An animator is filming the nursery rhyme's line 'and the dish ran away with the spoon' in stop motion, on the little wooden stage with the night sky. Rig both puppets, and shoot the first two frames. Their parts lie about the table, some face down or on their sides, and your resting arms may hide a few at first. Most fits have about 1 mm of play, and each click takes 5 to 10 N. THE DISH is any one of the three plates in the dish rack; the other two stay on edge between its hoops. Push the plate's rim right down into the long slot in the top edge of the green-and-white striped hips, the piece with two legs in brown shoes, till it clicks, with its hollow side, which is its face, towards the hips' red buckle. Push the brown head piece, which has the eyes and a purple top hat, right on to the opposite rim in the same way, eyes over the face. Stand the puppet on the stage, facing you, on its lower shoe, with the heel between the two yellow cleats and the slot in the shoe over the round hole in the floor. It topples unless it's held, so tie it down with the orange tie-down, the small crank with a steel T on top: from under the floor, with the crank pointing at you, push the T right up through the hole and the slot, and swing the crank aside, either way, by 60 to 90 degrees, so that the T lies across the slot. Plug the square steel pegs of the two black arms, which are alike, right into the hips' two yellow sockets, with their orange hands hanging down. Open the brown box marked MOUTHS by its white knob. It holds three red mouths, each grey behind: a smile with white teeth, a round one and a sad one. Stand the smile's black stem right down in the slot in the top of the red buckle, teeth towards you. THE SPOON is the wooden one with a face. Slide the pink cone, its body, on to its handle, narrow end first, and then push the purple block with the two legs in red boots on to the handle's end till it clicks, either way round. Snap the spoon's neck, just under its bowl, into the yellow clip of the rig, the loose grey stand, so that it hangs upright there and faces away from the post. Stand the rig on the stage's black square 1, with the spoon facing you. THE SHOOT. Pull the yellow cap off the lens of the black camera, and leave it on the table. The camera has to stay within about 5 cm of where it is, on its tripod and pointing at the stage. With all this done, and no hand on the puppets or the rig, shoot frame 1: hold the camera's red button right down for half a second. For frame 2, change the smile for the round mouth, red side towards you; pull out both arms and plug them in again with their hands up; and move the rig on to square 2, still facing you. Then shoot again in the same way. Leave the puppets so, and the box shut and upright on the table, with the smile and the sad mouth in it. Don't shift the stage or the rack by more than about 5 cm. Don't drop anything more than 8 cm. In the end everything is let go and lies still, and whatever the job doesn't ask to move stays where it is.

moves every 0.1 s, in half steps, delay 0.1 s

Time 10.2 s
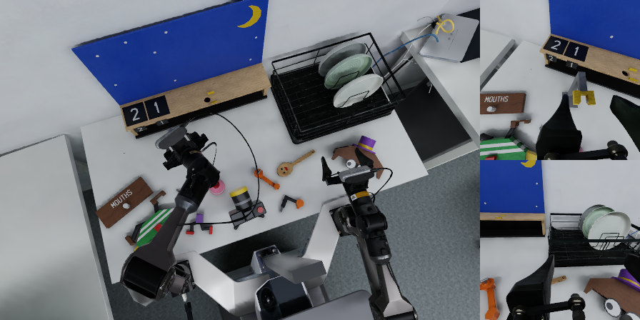C573 R575725324476524594596494526102 L450713325455568558577497564065

L508514494502500507500
L511520500501500509500
L509522499499500508500
L508524501499500508500
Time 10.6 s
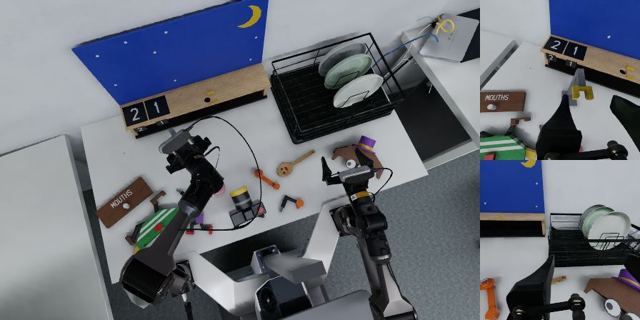C573 R575725324476524594596494526102 L451714324454566559577497564065

L506524500499500508500
L506524500499500508500
L506522502500500506500
L504518501
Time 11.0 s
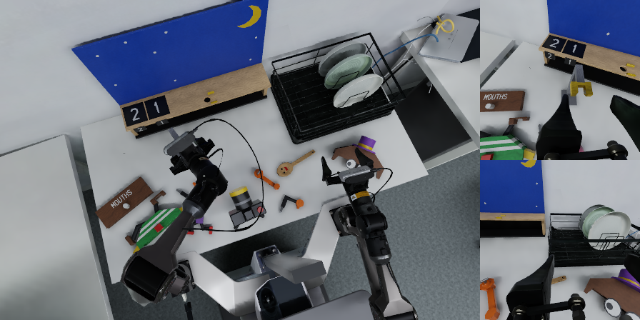C573 R575725324476524594596494526102 L453716324453565559577498563065

L499514502
L497512501
L497510501
L497510503
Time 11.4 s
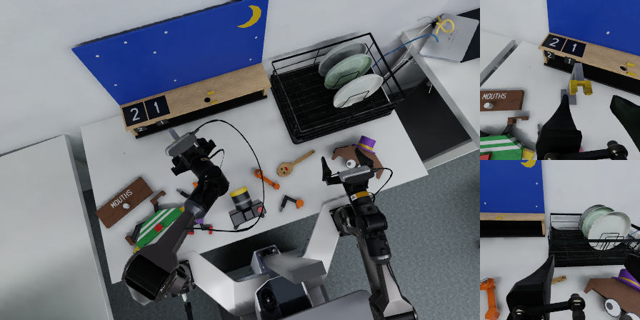C573 R575725324476524594596494526102 L454717324453565559577498563065

L497510503
L497508501
L497506501
hold
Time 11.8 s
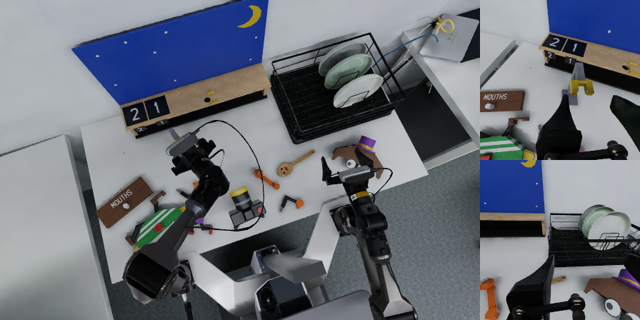C573 R575725324476524594596494526102 L453718324451564559577500563065

hold
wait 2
L490512511
L482522521
L483524526
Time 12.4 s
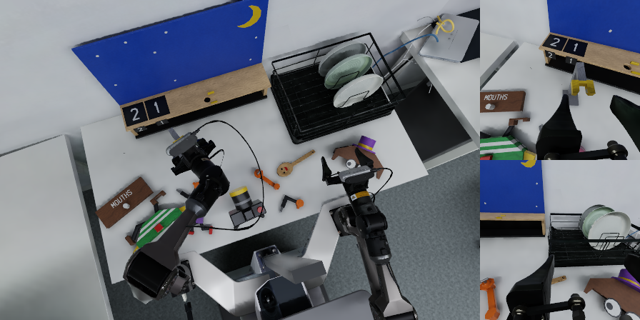C573 R575725324476524594596494526102 L452720325450564558577501564065

L484524526
L486520523
L487516519
L490514518
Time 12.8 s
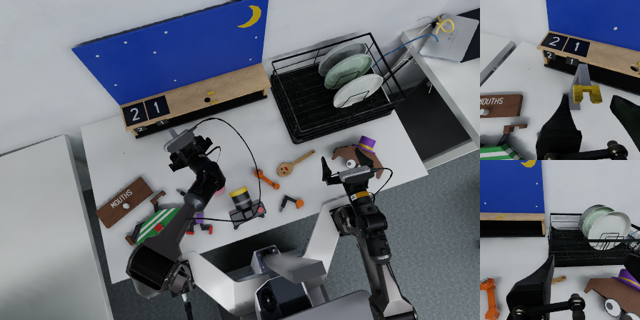C573 R575725324476524594596494526102 L450723328451565559577501563065

L493510514
L493510513
L492508512
L491510514
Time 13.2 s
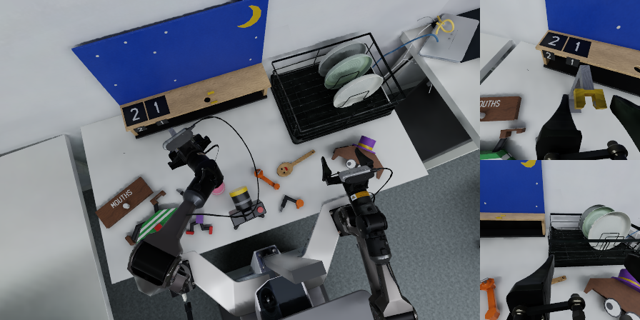C573 R575725324476524594596494526102 L449725330451564559577501563065

L492508510
L495504507
L499502504
hold
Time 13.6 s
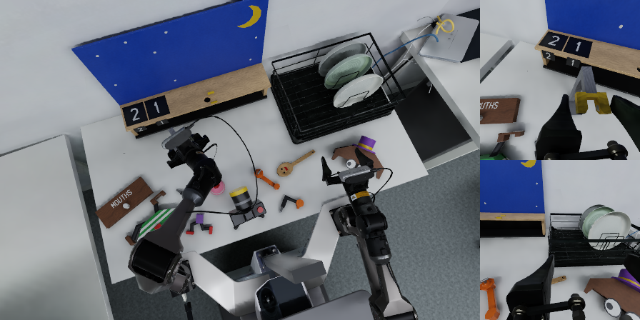C573 R575725324476524594596494526102 L447726331451564559577501563065

hold
hold
L499500502500500500460
L499500502500500500460
L499500502500500500460
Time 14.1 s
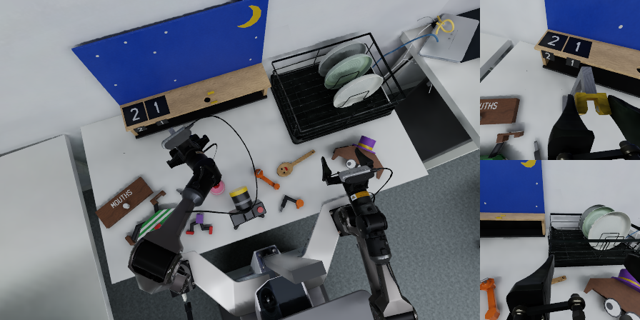C573 R575725324476524594596494526102 L447726331451565559577501563046

L499498502500500500460
L499498502500500500460
L499498502500500500460
hold
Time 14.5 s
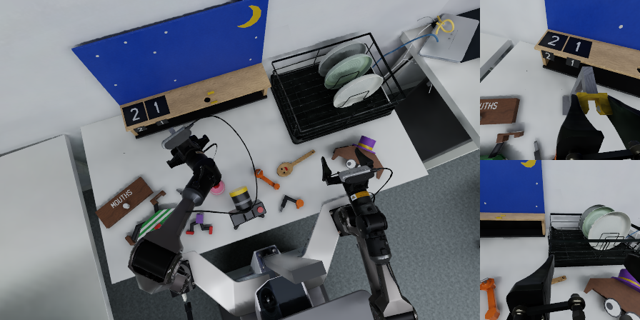C573 R575725324476524594596494526102 L447726332451565559577501563041

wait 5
L501476498
L503452499
L511442498500510500490
L518434496502520501490
L527448495504532501490
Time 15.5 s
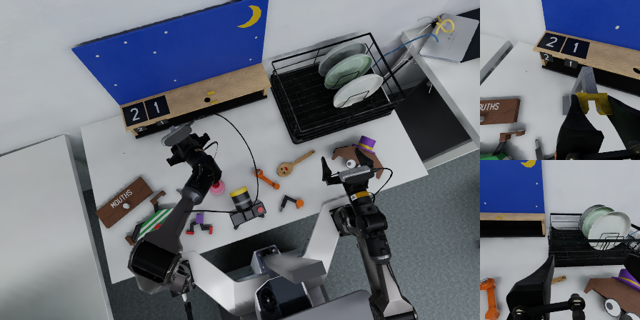C573 R575725324476524594596494526102 L448723332453566559579502561041

L537466498504540499490
L545480499505546498490
L549488498505548498490
L534486499505534498490
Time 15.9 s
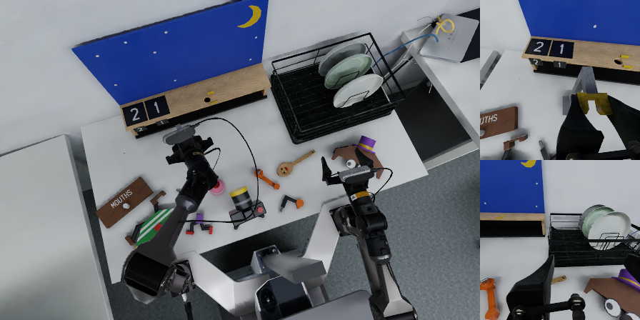C573 R575725324476524594596494526102 L454721331468567567591503541041

L530484500505530498490
L528482499506528496490
L530482498508528496490
L525480500508522496490
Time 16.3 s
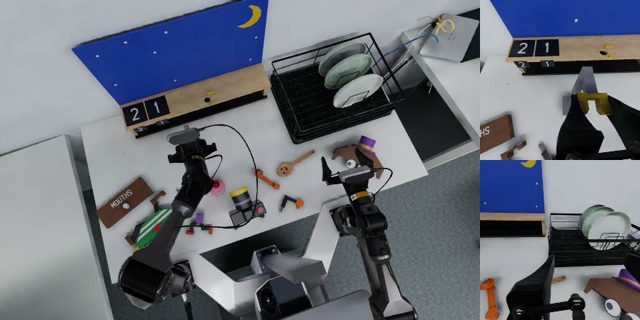C573 R575725324476524594596494526102 L458722330478568570596504527041

L523478500508520496490
L523478500508520494490
L525478500508522496490
L529478502508524494490
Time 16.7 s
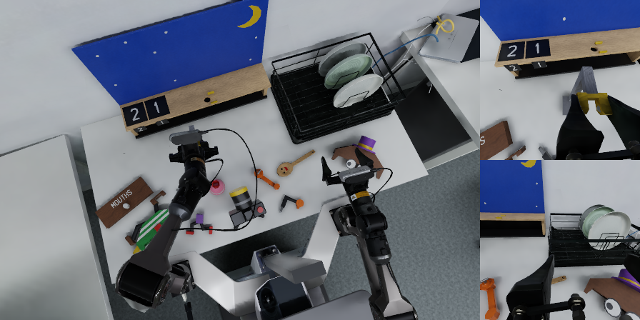C573 R575725324476524594596494526102 L460723330485568572598503517041

L525476500508520494490
L519474500508514494490
L515474501508508494490
L510474501510504495490
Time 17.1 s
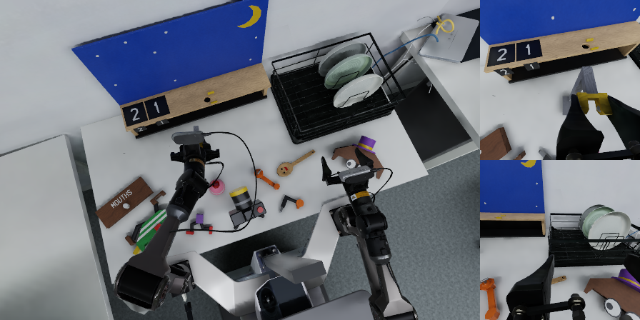C573 R575725324476524594596494526102 L462723330490569572599503510041

L509474503510502495490
L509474503510502495490
L509476503508502496490
L507482505505502498490
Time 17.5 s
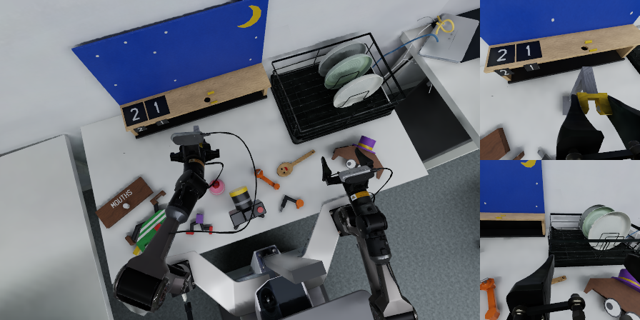C573 R575725324476524594596494526102 L462721330492567574599501510041

L505490504
L503494503
L504496501
L502496501
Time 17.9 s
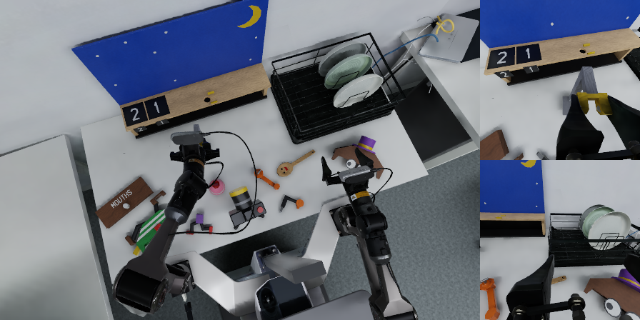C573 R575725324476524594596494526102 L462720330492566575600501510041

hold
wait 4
L503512499
L503522497501500498490
L503528497
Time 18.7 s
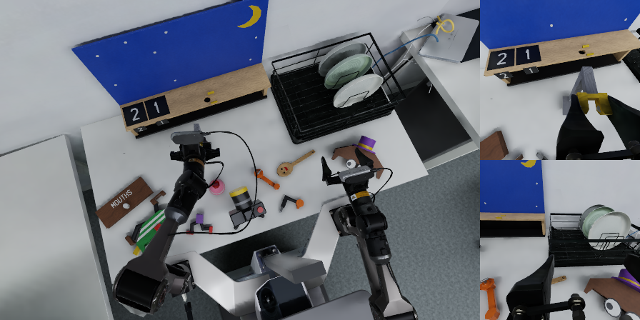C573 R575725324476524594596494526102 L463720330493566575600500510041

L501528498
L501526498
L501528498499502502490
L501528498
